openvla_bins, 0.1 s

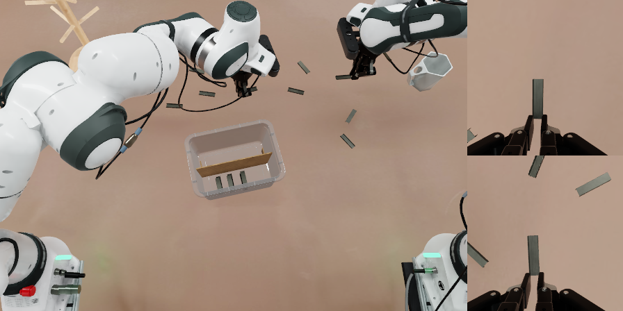R 365 -245 1137, -7 46 88, -13 -88 45, 13. L 20 -199 1173, 1 36 93, 30 89 -35, 14. Camera 1037, -1 -36 -93

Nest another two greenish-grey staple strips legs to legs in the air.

127 127 118 116 124 135 1 127 128 126 129 129 129 0
